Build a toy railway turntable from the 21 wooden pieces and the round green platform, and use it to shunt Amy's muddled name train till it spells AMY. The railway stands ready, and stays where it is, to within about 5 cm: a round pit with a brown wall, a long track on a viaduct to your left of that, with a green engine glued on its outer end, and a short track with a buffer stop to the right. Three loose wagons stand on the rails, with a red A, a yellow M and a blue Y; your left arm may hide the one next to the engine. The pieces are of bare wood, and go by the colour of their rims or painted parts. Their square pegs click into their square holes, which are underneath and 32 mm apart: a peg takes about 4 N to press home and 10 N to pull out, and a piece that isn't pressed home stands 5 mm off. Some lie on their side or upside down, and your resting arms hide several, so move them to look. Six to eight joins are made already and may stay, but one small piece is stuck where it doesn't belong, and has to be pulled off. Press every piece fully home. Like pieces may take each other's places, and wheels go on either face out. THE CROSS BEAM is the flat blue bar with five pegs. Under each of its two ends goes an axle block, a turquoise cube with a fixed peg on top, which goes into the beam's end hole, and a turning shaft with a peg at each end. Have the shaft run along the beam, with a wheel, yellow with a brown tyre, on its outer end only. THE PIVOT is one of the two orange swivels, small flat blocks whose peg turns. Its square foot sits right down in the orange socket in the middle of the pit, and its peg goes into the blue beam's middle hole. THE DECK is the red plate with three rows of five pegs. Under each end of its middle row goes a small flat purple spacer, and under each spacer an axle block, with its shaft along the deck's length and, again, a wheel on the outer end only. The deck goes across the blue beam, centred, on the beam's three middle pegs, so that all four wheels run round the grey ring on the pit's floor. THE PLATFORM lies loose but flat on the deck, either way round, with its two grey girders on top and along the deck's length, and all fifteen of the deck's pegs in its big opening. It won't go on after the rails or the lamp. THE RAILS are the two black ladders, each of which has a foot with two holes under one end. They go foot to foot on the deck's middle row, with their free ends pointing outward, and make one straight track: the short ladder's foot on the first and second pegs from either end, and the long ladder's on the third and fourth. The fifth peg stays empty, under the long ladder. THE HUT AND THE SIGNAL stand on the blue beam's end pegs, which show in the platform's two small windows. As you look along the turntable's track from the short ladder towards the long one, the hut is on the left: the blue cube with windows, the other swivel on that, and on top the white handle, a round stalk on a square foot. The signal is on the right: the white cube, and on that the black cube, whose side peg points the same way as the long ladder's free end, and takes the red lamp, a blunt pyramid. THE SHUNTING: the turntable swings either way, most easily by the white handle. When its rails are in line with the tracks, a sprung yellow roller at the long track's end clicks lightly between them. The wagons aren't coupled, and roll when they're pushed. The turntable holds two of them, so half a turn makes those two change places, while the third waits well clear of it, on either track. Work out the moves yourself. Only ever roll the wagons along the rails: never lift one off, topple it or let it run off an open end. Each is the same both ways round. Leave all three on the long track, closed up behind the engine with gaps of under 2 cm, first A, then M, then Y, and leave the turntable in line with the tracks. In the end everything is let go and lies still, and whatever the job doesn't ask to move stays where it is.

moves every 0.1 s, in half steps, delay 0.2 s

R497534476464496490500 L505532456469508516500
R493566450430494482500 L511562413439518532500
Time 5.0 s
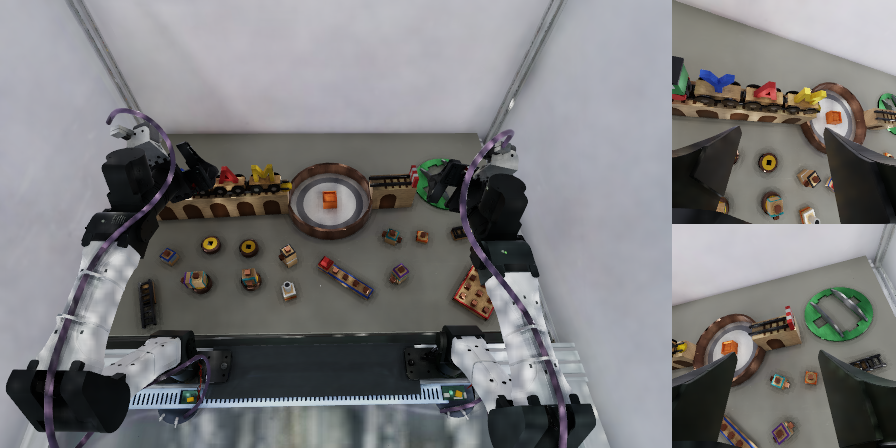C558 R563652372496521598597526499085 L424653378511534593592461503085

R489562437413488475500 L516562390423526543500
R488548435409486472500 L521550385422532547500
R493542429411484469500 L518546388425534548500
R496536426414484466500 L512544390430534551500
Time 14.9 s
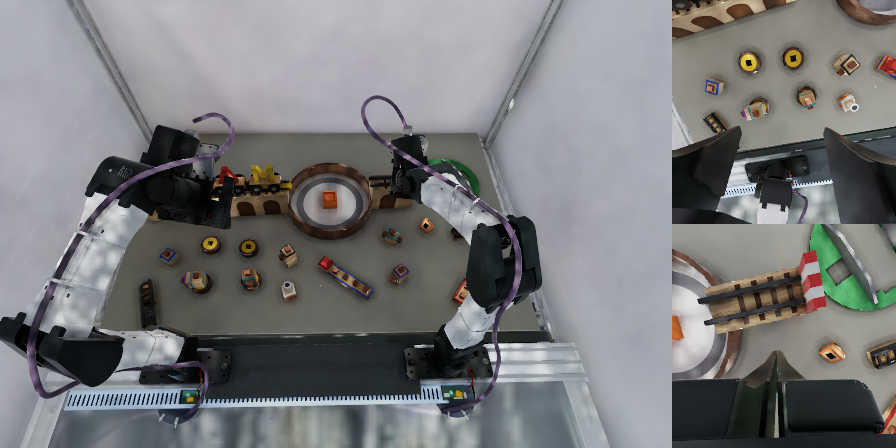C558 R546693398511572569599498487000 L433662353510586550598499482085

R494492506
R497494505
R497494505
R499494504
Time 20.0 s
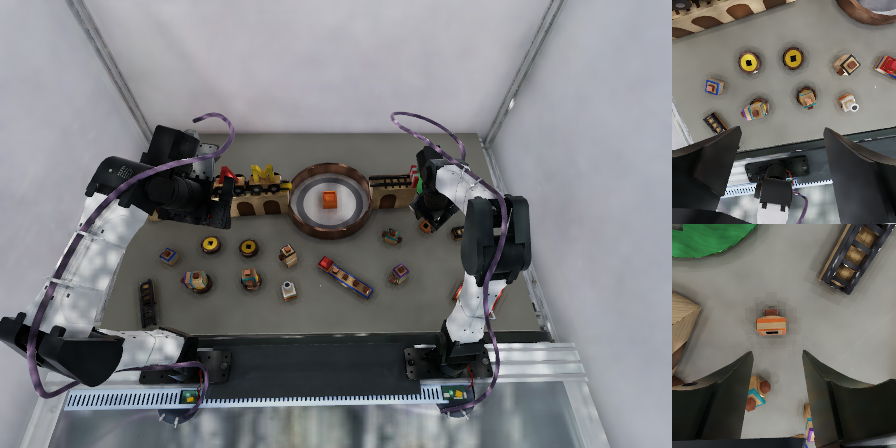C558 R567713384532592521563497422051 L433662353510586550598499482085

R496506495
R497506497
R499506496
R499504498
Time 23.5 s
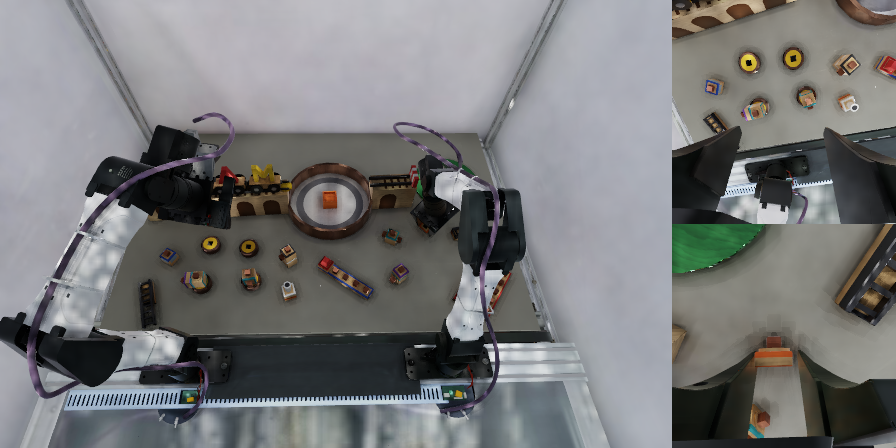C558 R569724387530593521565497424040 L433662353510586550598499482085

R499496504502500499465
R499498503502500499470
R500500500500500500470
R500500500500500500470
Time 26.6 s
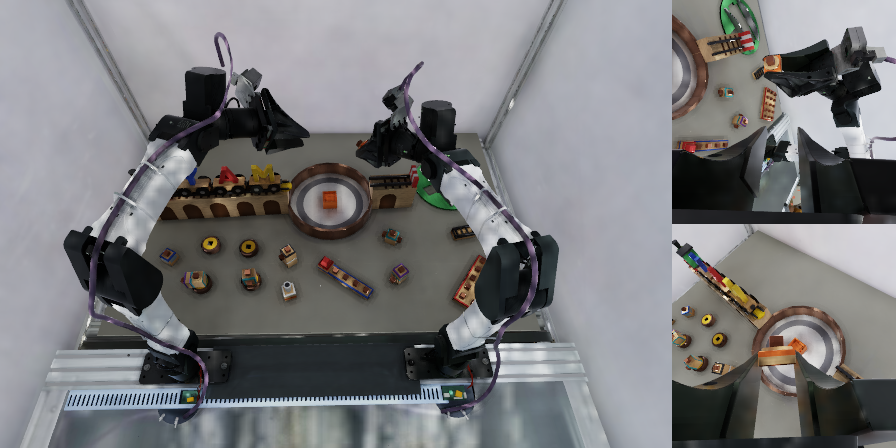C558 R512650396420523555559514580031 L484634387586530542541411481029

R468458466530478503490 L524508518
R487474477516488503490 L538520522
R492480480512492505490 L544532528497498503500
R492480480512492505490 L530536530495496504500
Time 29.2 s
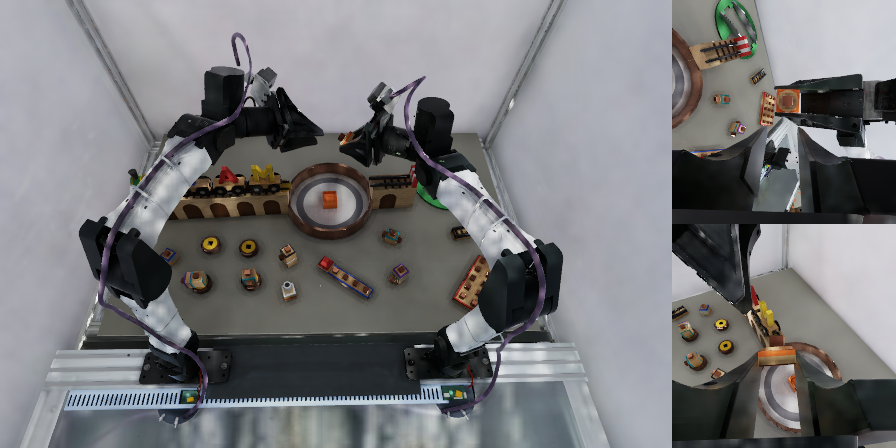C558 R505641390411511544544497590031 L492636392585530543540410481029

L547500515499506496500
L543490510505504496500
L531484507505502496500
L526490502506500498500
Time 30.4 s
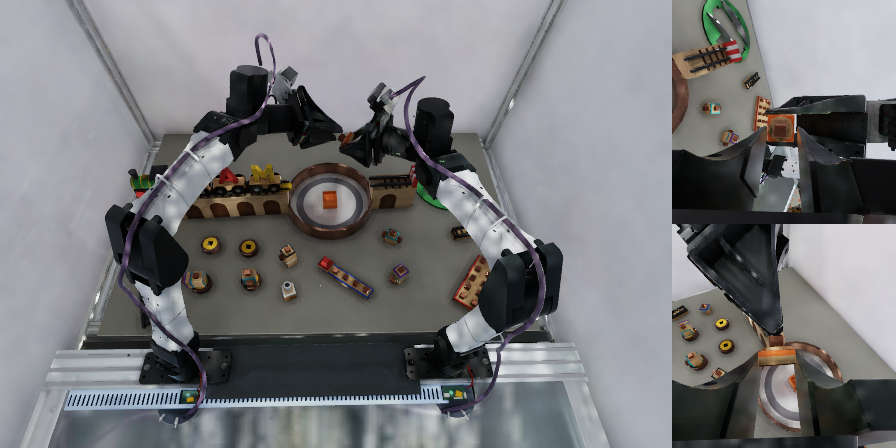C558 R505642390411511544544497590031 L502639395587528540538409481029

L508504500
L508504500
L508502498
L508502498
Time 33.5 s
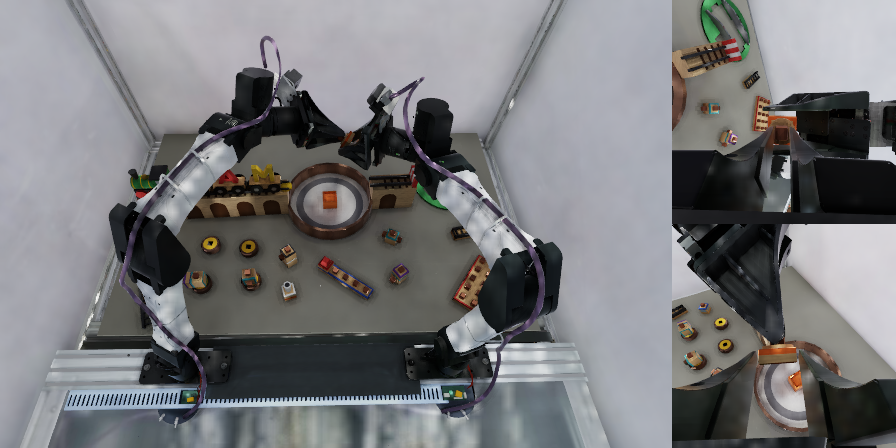C558 R505644390411512543543498590043 L504640395587528540538409481013

R607572481506500477500 L487574552500468540490
R607608488502498472500 L491620591504450568490
R607638488496498468500 L490658608513444588490
R605646482494496468500 L482694604512444601490
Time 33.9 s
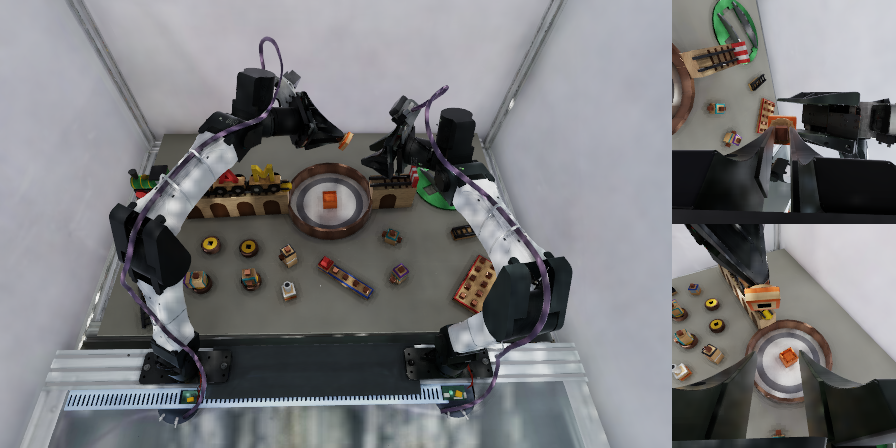C558 R522653389414520547547493588043 L503643399579536549548414485013

R599650474493494471506 L455714583513446609490
R593656469491492471506 L435704573516450612490
R583660457490488474507 L422686553520456613490
R575656452491486478500 L421674541522462612490
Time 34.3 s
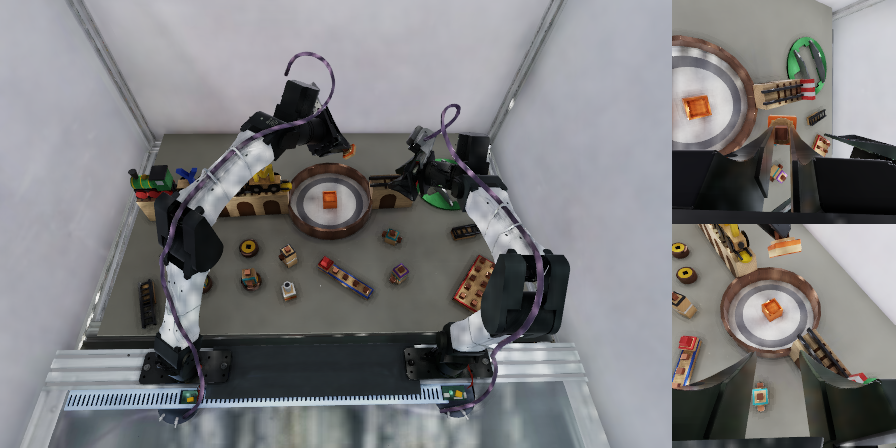C558 R539676388420536549549490587048 L505671411544562565583444497013

R557654440491484484500 L429654520518472597490
R542650434488484489500 L439642504511482582490
R518626436489486497500 L453602498505490555490
R504602444490490503500 L467560502501494531490
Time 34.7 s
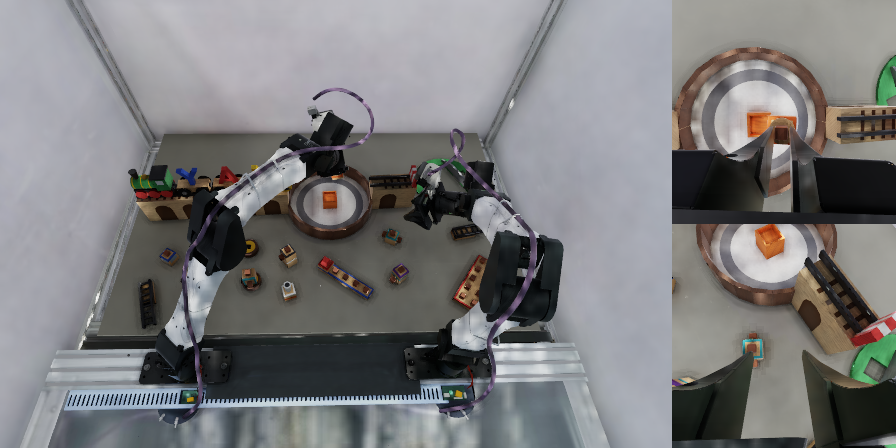C558 R551701381424549543545492589050 L499694413506569572599485506013

R487560466495494506500 L478524509505496515490
R480530489500496506500 L485510511505496509490
R482504503502496508500 L488518510504498507490
R485496500500496506500 L490528507504498507490
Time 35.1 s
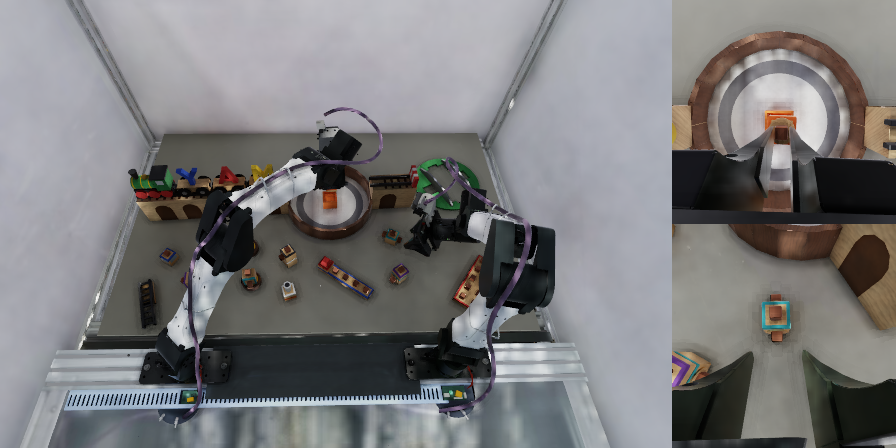C558 R551716373424553537543498590050 L497700413499569573600495507013

R487496493496498508500 L490538501503498510490
R489496493496498508500 L488548495499498511490
R489494493496498508500 L488538495499498511490
R489494493496498508500 L491528499501498510490
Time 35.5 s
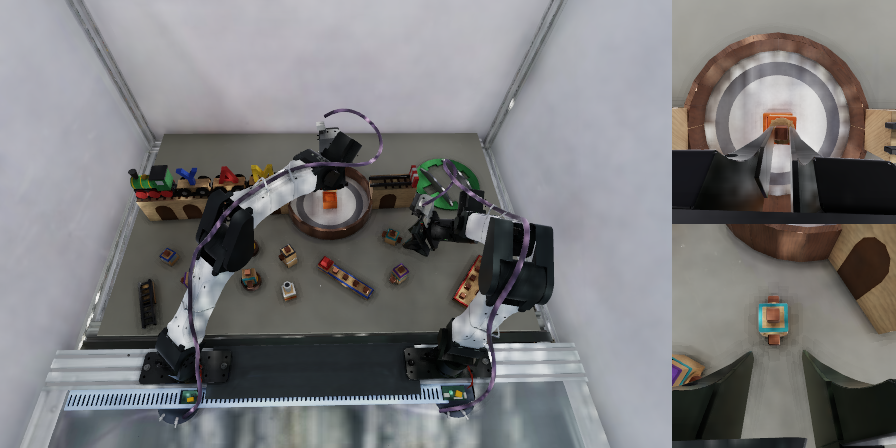C558 R551716375424552538542496591050 L497702413499569573600495507013

R489496493496498508500 L490524501500498508490
R489494493496498508500 L486524502500498508490
R491494492496498508500 L486524502500498508490
R491496492496498508500 L485526500500498508490
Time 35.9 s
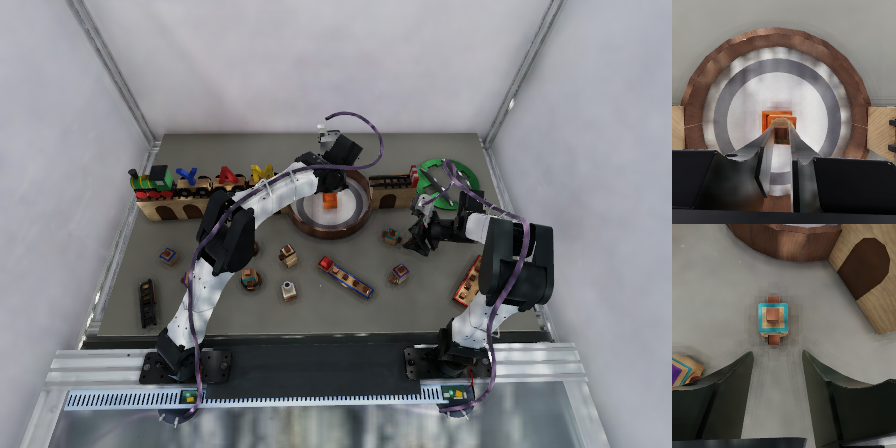C558 R551716375424552538542496591050 L498703412499568573600495506013

R491496492498498507500 L485522500500498508490
R494498494 L490514501500498506490
R496498495 L495504504
R499500496 L497500503
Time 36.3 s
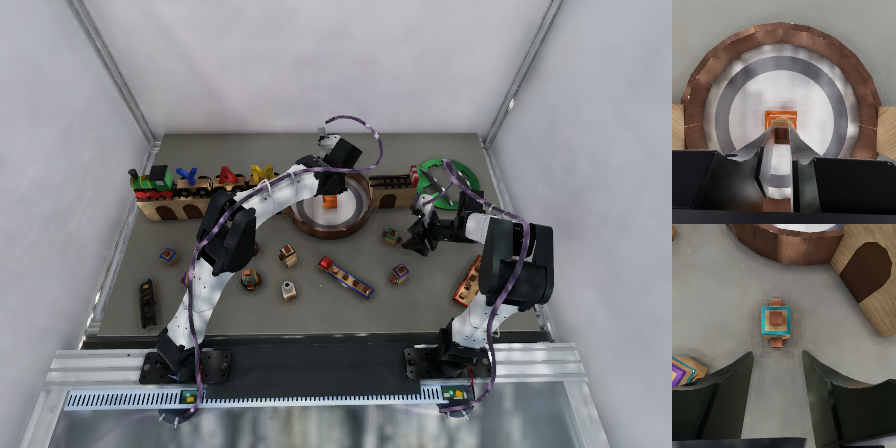C558 R550716374422550537541497591050 L497706412496568573600498507013

R501502496
L501494502
L501494502
L501494502
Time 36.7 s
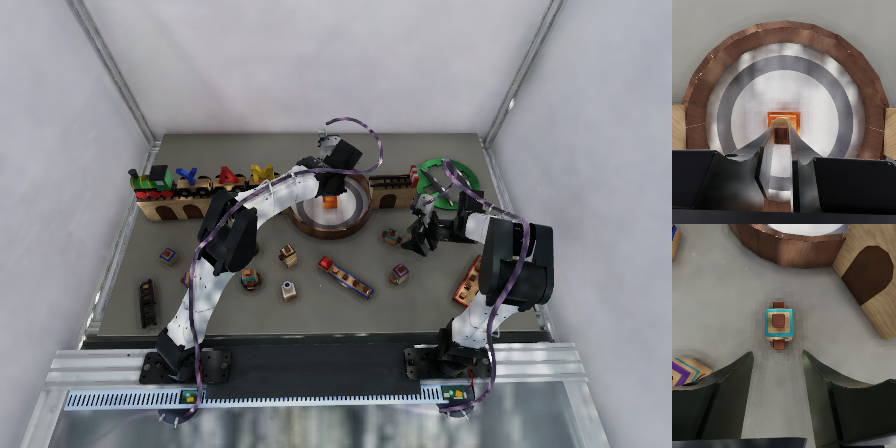C558 R549715374421550536541498591050 L496707412495568573600499508013

L501494502
L501494502
L501494502
L501496502
hold
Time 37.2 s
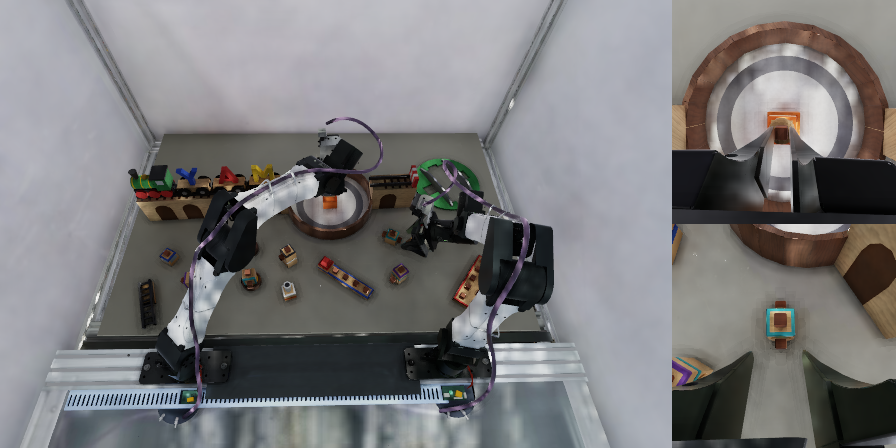C558 R549716373421550536541499591050 L496706412495568573600499508013

hold
L497502499
L497502499
L501508496
L505512494
L503512495
L503512495
L503510495
L503510495
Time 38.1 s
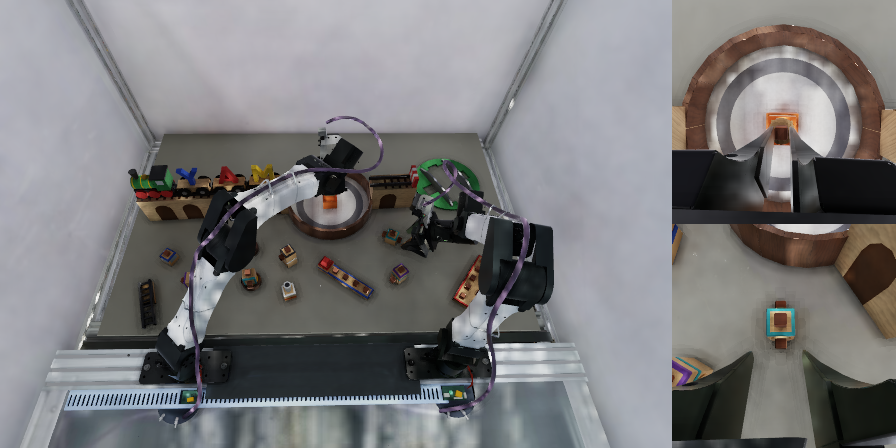C558 R549716373421550536541499591050 L497706413496568573600498508013

L503510495
L503510495
L503510495
L503510495
L503508495
L503506497
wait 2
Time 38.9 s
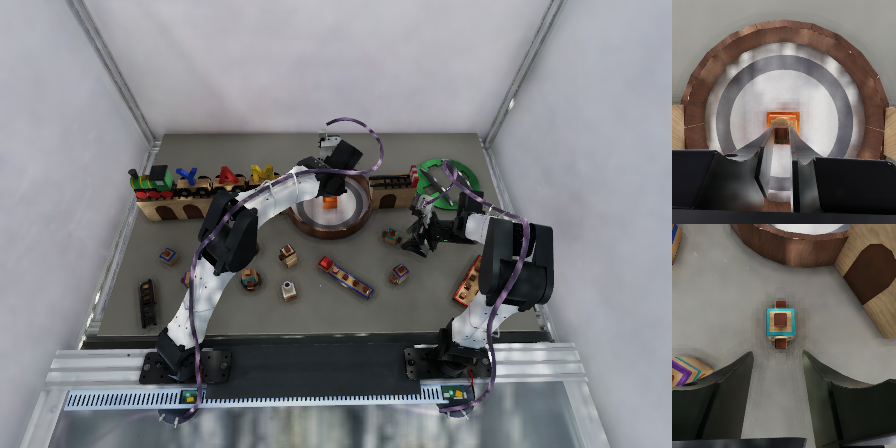C558 R549716373421550536541499591050 L497707412495569573600499507013

L501496502
hold
hold
hold
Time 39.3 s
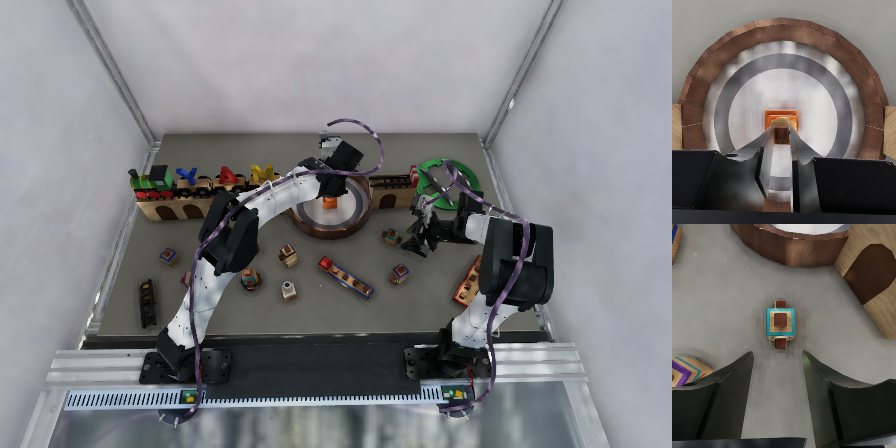C558 R549716373421550536541499591050 L497707412496568573600499507013

L497498503
L493500504
L493506504499500503490
L492512502
L493514504
L492520502497500503490
L492522500495500504490
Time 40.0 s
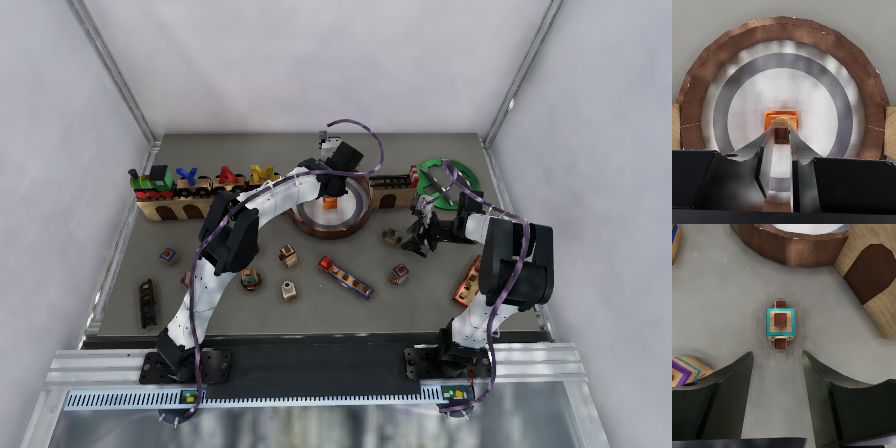C558 R549716373421550536541499591050 L497708412495569573600499507013

L492522500495500504490
L491516499
L491512499
L491520497493502504490
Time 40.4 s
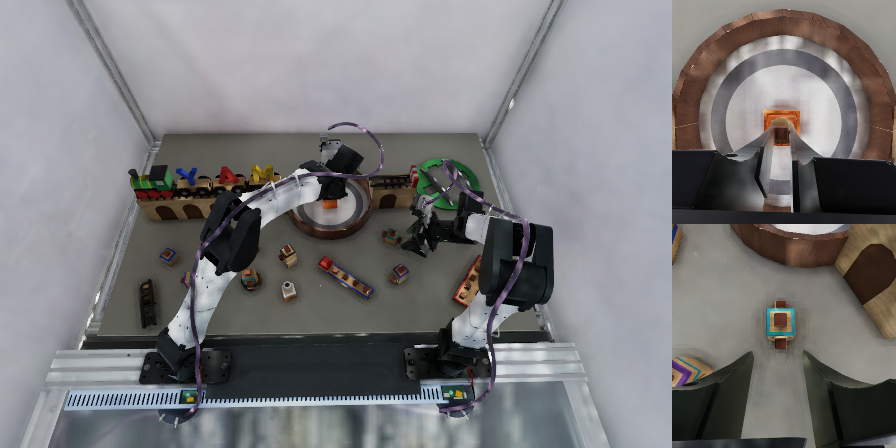C558 R549716373421550536541499591050 L497710412495569572600500507013

L490524495493502504490
L487526493491502505490
L487528492491502505490
L491510499494502502490
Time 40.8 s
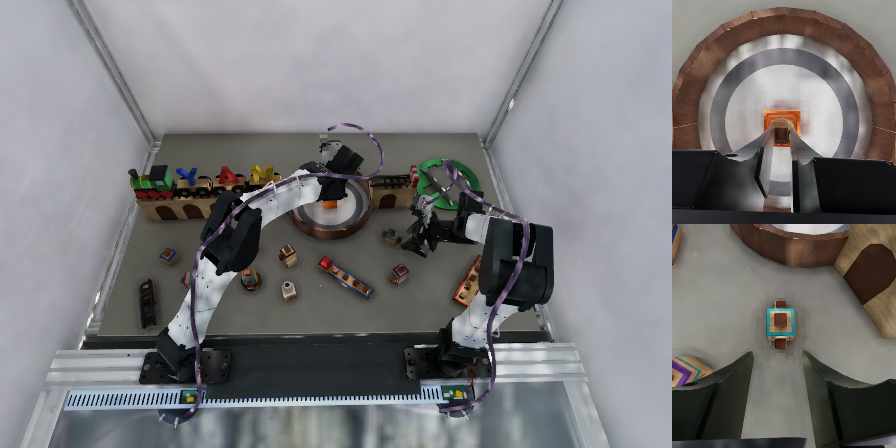C558 R549716373421550536541499591050 L497712412494569572600500507013

L495496506500500500490
L495496504
L495496504
L495498504
L495498504
L495498504
L495496504
L495498504
L495496504
L497496503
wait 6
L500498500500500500514
L500500500500500500507
L497502499498500501506
L494504495
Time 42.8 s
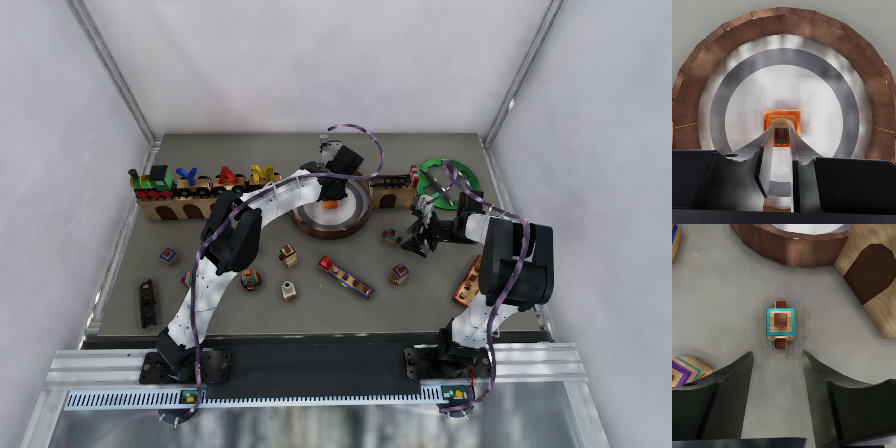C558 R549716373421550536541499591050 L497711412494569572600500507023

L495484485497500503500
L494464473
L486444462494502502500
L479420460496504499500
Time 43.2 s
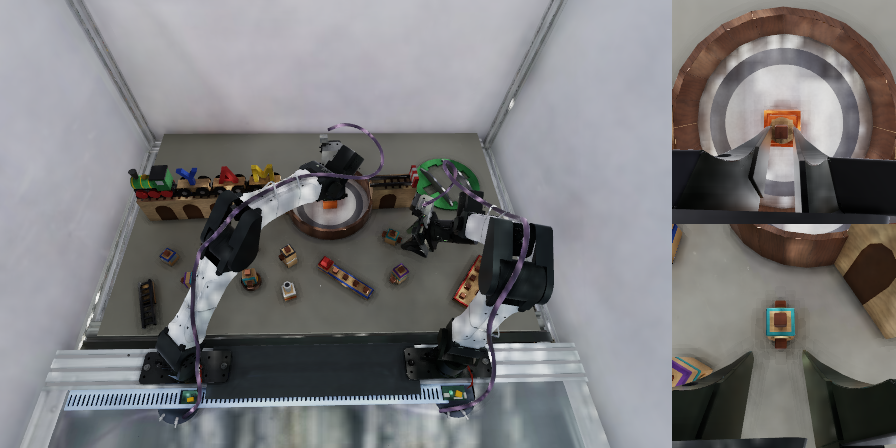C558 R549716373421550536541499591050 L496712411494570571600502507020

L440404443491506499508
L409396428486510496508
L377416413482510497524
L361436411482510497519
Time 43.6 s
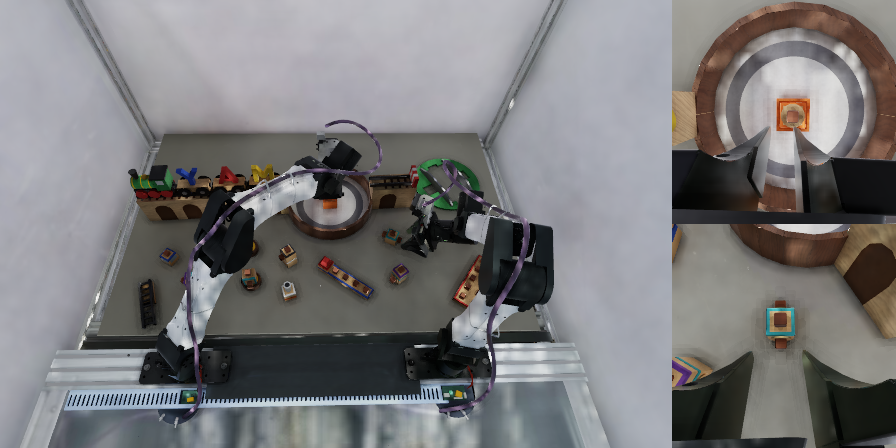C558 R549716373421550536541499591050 L491703405495573568600502505027

L362474407482510497532
L372504399480514498519
L386530397482516495521
L397542404487516492509
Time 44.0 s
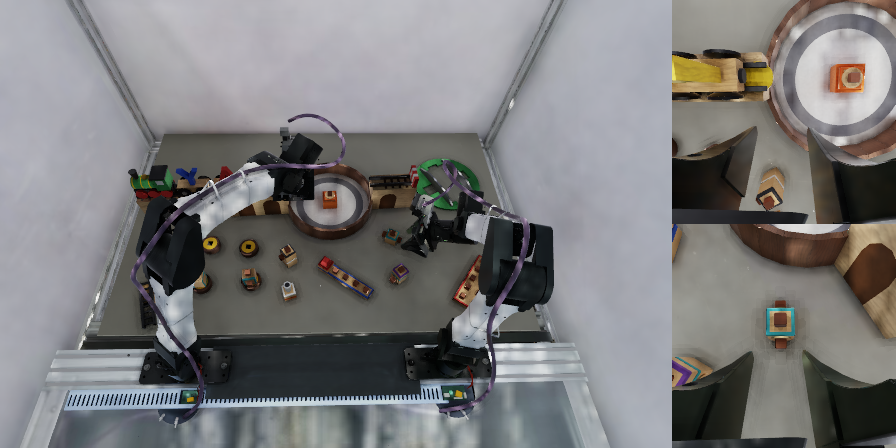C558 R549716373421550536541499591050 L468696391495579561600503504063

L406556408490514488506
L414566412492512488500
L426570418493508490500
L435572424491504492500
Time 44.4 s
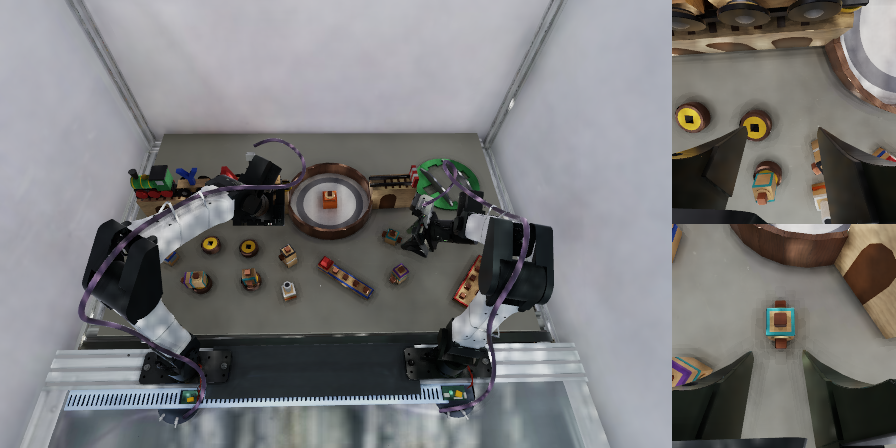C558 R549716373421550536541499591050 L449705375498585553600502501071

L465546456498504494500
L490522480502506493500
L508502500506506494500
L511498503506506494500
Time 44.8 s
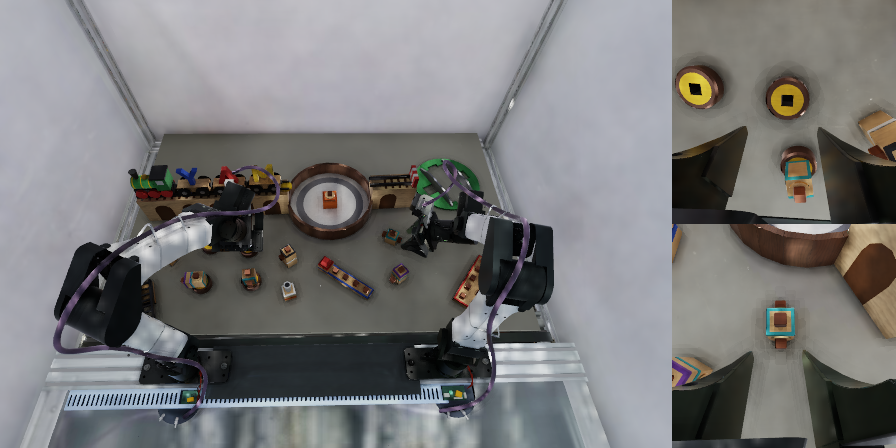C558 R549716373421550536541499591050 L439714365498588547600502501071

L508498500505504494500
L508500498505504494500
L505500496503504495500
L503502497
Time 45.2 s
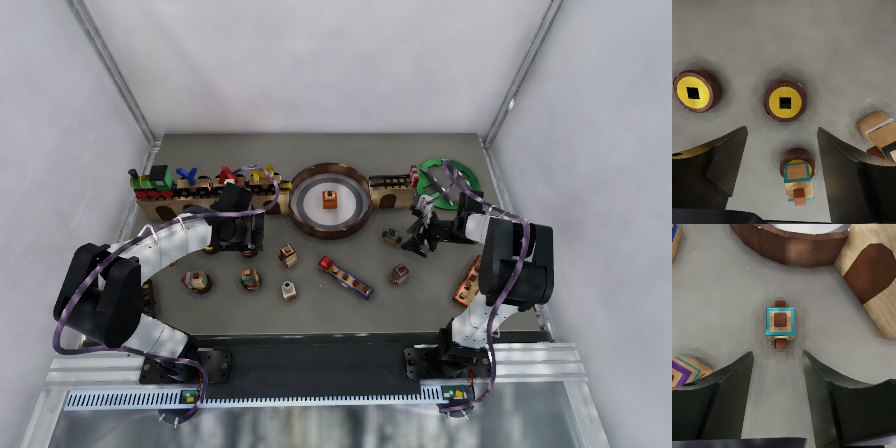C558 R549716373421550536541499591050 L440713366500587549600500500071

hold
hold
L497504499
L497502497
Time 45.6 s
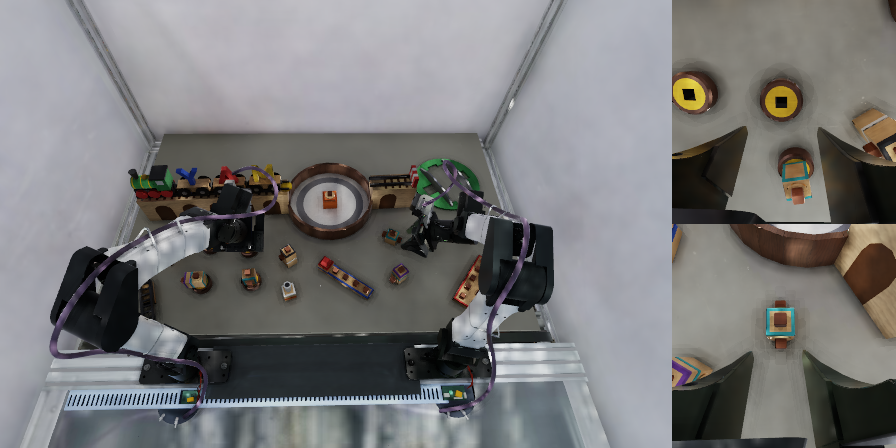C558 R549716373421550536541499591050 L441713366502586550600498498071

L497502499
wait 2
R495502510502502499500 L500514515502498499500
R488506523504504499500 L502526533506498498500
R482510524504504499500 L502540539506498498500
R475516522 L501552537
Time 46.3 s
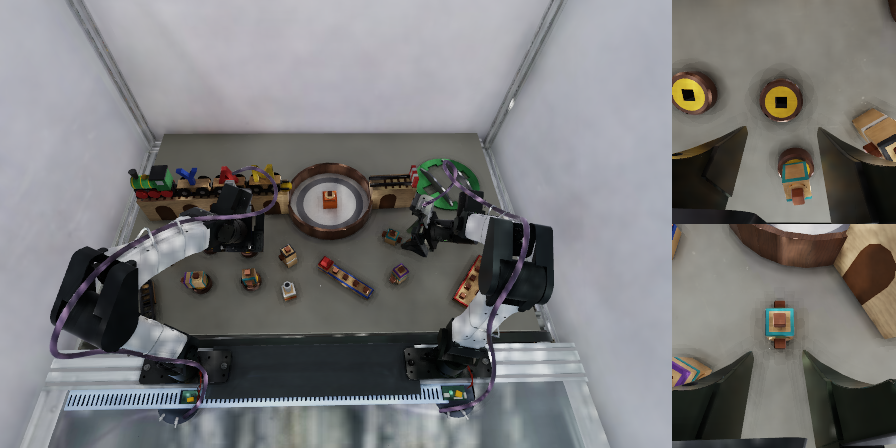C558 R549716374422550538542497591050 L441714367502586551600498499071

R474520517 L503550529500500500500
R477524513496504501500 L503542524
R481524508494504502500 L504530520
R481522508494504502500 L501520510500500500500
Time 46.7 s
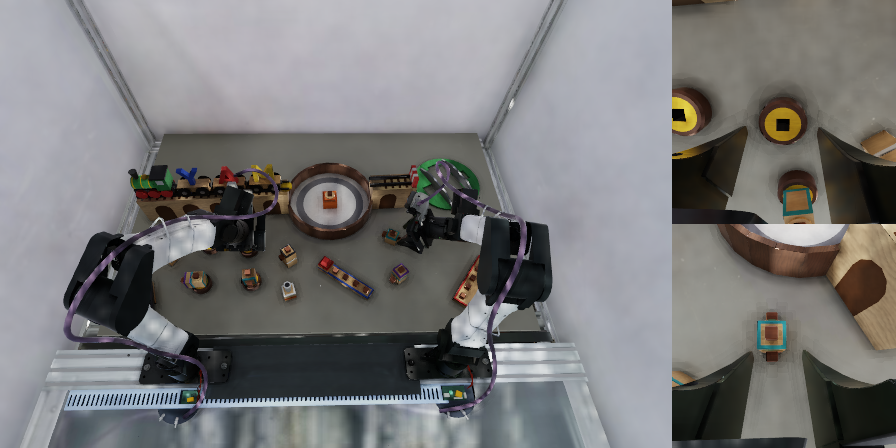C558 R546716377422549539542494591050 L440721370502586551600498500071

R481522508494502502500 L501512504
R479522507494502502500 L500510500
R478524505494502502500 L499510498
R480524502492502502500 L499510498
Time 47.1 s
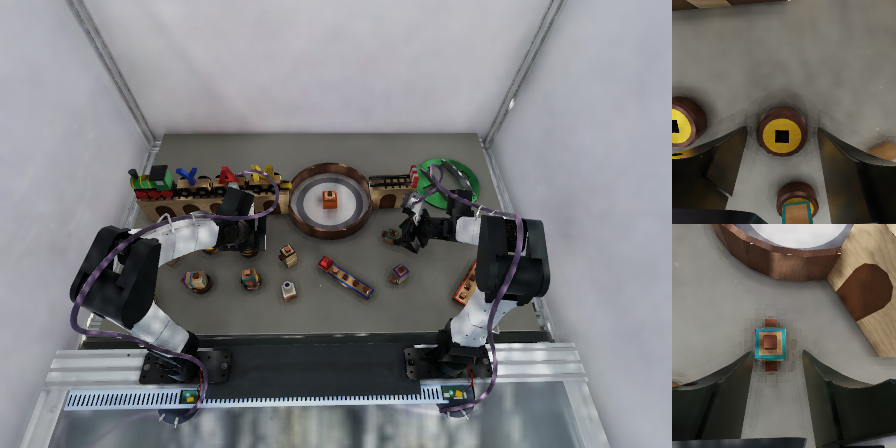C558 R544718378422549539542494590050 L440722372502586551600498500071

R482522502494500500500 L500508500
R485520500492500500500 L500508500
R491516497494500500500 L500508500
R493514498494500502495 L500508500496500501494
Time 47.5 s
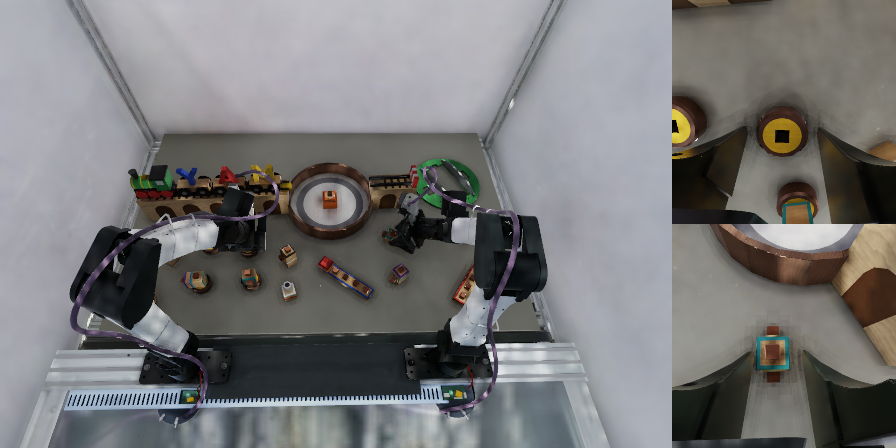C558 R542720379422549539542495591050 L440723371502586551600498500071

R495512497494500502495 L500506500496500501494
R495512497494500502495
R495512497494500502500
R495510497 L503494501
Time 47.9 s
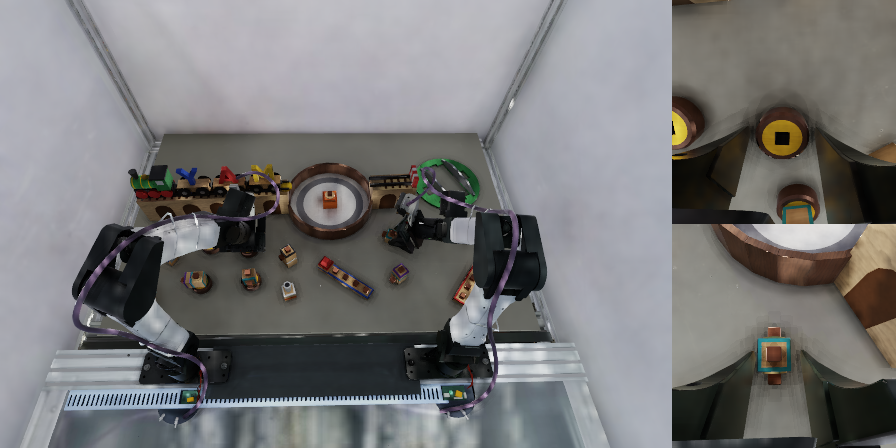C558 R541720378422550538542495591046 L440724371501587550600499500066

R496506499 L503494501
R496500501500500500494 L501494502500500500494
R498498501500500500494 L503494501500500500494
R498498501500500500473 L503494501500500500473
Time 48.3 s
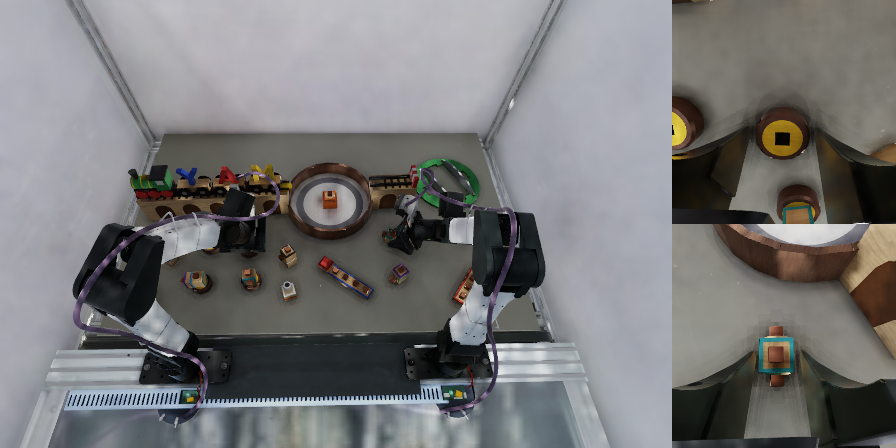C558 R541722378422550537542498591045 L440724371501587550600499500064

R500500500500500500477 L501496502500500500477
R500498500500500500465 L500498500500500500460
R501498502500500500470 L500500500500500500460
R500498500500500500470 L500500500500500500460
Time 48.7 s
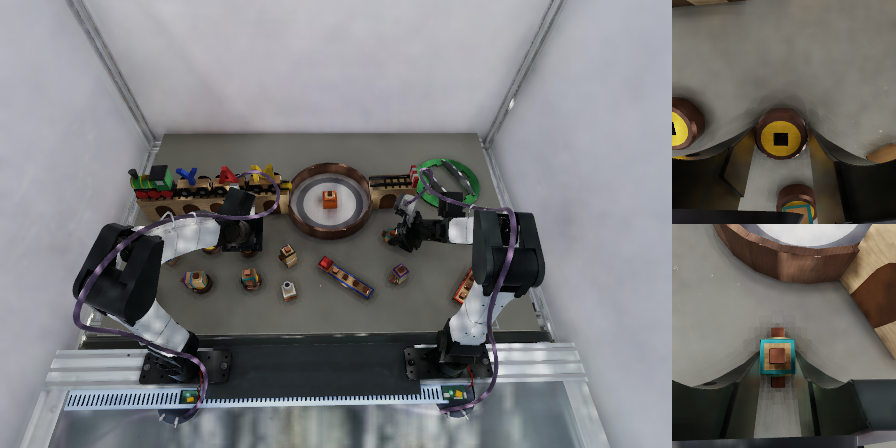C558 R541722378422550537542498591031 L440724371501587550600499500052

R500500500500500500470 L500498500500500500460
hold
hold
hold
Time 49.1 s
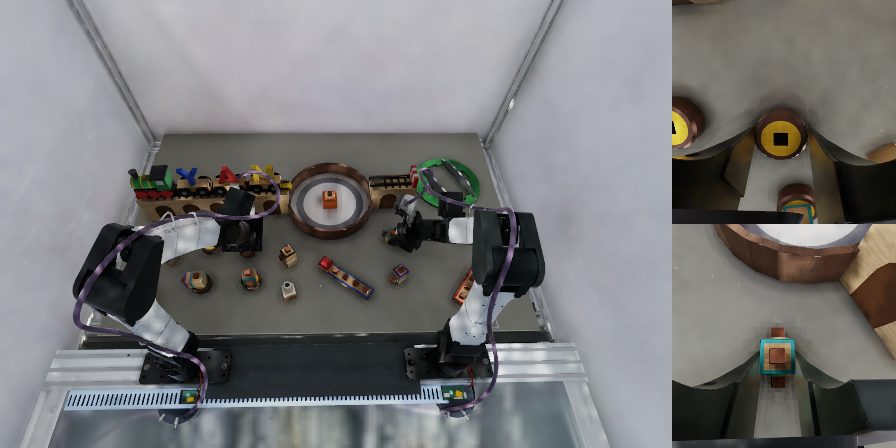C558 R541722378422550537542498591031 L440724371501587550600499500052

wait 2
R501486496497500499490 L498486486494500502490
R501474489494500500490 L494472473489502504490
R501458491492502500490 L489444445479504500490
R501442497492506500490 L486418423471504494490
